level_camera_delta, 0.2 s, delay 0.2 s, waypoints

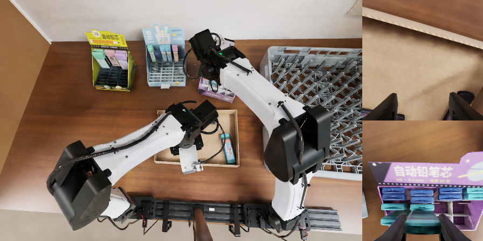R 88 586 427, 19 80 57, 93 3 -36, 30. L -31 664 168, -3 100 1, -98 -3 -22, 44. Camera 750, -7 93 37, 100 7 0

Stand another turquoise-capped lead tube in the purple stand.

R499503501500500500490 L500499500500500500499
